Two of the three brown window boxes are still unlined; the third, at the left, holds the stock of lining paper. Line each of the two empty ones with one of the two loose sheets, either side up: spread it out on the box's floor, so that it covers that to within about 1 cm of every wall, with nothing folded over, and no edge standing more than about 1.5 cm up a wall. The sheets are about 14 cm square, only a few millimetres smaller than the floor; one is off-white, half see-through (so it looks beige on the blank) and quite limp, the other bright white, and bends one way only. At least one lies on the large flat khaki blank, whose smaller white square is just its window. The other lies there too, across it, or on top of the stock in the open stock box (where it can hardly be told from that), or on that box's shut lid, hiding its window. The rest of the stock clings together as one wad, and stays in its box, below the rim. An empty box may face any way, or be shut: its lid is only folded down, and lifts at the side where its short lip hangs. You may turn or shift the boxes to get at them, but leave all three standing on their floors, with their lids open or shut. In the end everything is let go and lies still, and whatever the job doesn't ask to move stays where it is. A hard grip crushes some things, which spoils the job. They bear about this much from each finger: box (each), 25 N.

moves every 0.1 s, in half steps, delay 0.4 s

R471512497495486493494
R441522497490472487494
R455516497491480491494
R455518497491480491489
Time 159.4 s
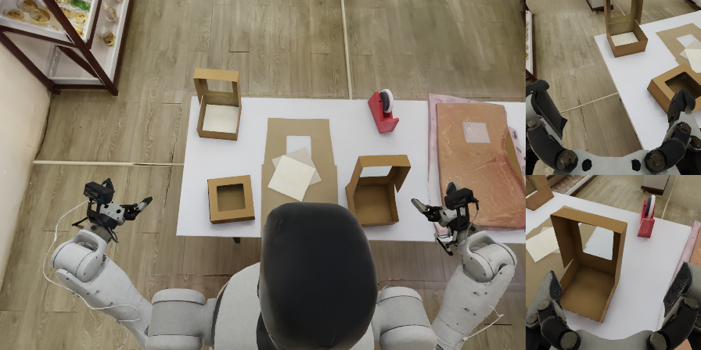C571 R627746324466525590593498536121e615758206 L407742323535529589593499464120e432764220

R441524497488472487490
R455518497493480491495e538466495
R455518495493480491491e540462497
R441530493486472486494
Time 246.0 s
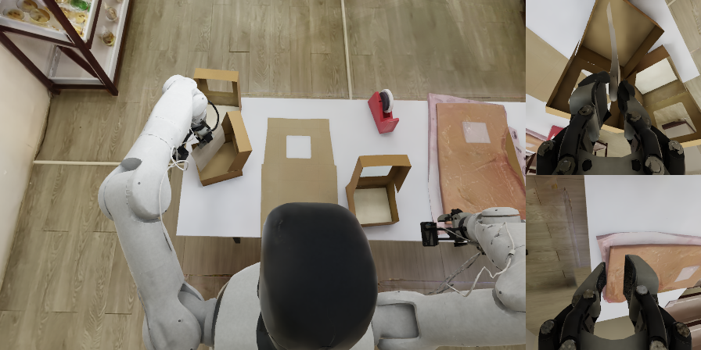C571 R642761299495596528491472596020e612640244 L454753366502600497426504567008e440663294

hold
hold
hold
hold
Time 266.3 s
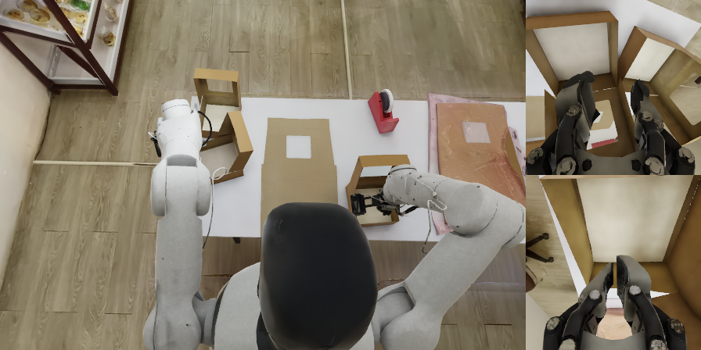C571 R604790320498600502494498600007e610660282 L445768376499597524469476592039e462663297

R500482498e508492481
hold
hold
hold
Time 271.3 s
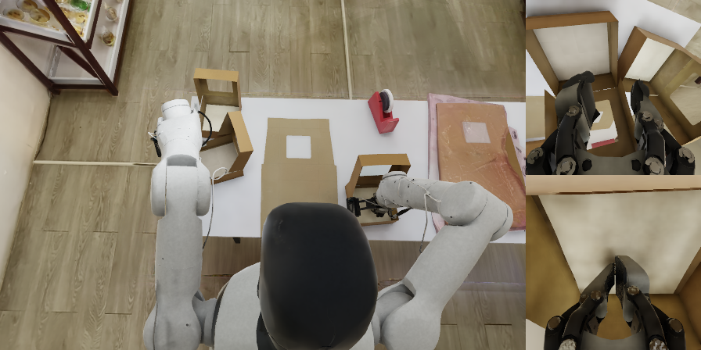C571 R605812324498600503494497600000e616678290 L445768376499597524469476592039e462663297

hold
R500484500
R500466500
R500440500500500500509
R502426498500500500509
R501414496502500500518
R503408492502502500513e521442441
R501408478500502500517e526444430
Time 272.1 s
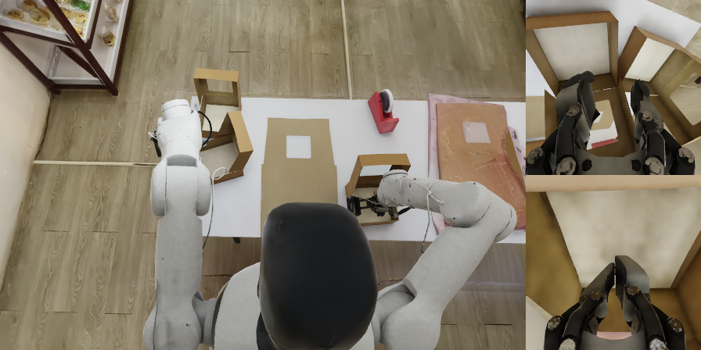C571 R604807324498600502494497600001e617675288 L445768376499597524469476592039e462663297

R498412466502500502511
R499416456502500502517
R500416450502500500512
R501448472502500500507
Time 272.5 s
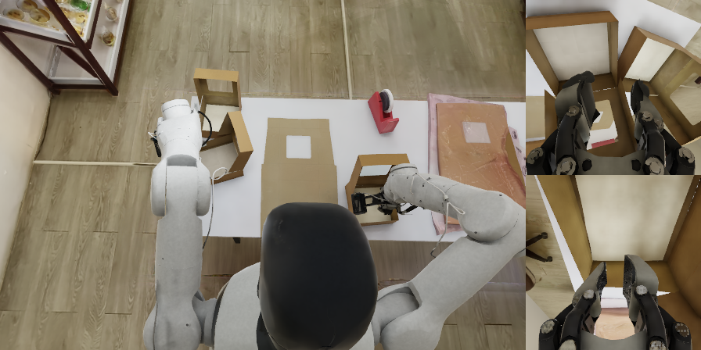C571 R605790321498600502494498600021e619664279 L445768376499597524469476592039e462663297

R501482494
hold
hold
hold
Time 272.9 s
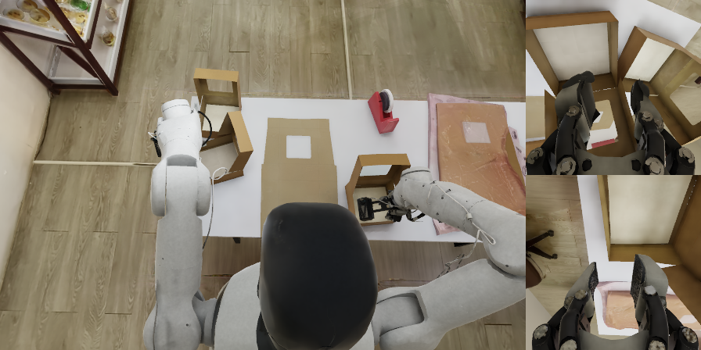C571 R604775313497600503494497600039e621653265 L445768376499597524469476592039e462663297

hold
hold
hold
hold
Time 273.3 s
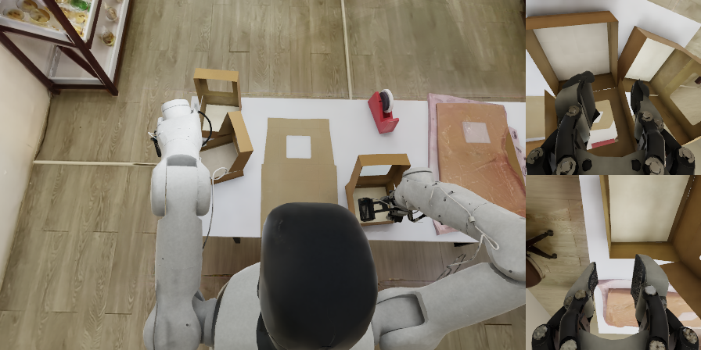C571 R604773313497600503494496600040e621652263 L445768376499597524469476592039e462663297

hold
hold
hold
hold
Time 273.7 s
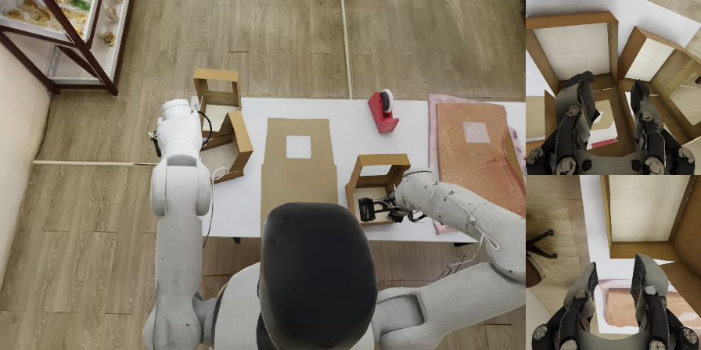C571 R604773312498600503494497600040e621652263 L445768376499597524469476592039e462663297

hold
hold
